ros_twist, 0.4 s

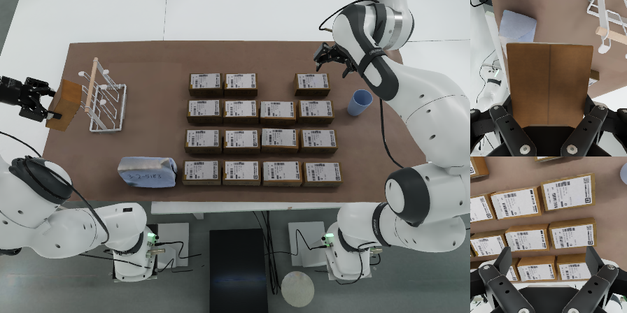R 482 -302 317, -3 15 -99, -20 -97 -15, 88. L 358 566 329, 5 -71 -71, 95 24 -18, 85. Camera -140 10 1135, 37 1 -93, -1 -100 -1

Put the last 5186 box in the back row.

right_twist: {linear: {x: -0.022, y: 0.094, z: -0.009}, angular: {x: 0.33, y: 0.00, z: 0.09}}
right_gripper: {position: 0.088}
left_twist: {linear: {x: 0.009, y: -0.121, z: -0.001}, angular: {x: -0.19, y: -0.22, z: -0.15}}
left_gripper: {position: 0.045}
